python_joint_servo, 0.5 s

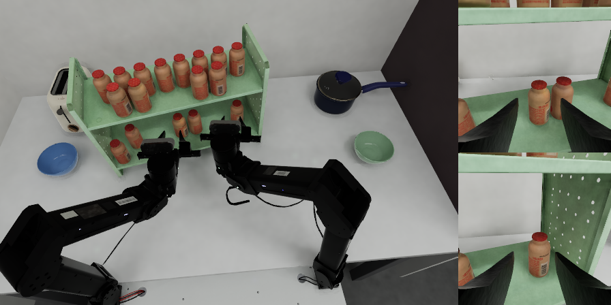R joints 45 99 59 34 54 5, 426 -75 184, 98 -15 -12, -15 -99 0, 44. L joints -42 85 40 39 -39 -4, 384 102 191, 99 -6 -12, -6 -100 0, 44. Camera -118 -33 843, 54 -3 -84, -9 -100 -2
right.servo_j([0.790, 1.732, 1.024, 0.587, 0.947, 0.095])
right.gripper.move(0.044)
left.servo_j([-0.730, 1.490, 0.701, 0.678, -0.672, -0.070])
left.gripper.move(0.044)

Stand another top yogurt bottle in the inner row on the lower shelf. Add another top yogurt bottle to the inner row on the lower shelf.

right.servo_j([0.969, 1.587, 1.355, 0.090, 0.979, 0.102])
right.gripper.move(0.043)
left.servo_j([-0.708, 1.078, 0.906, 0.029, -0.791, -0.102])
left.gripper.move(0.043)
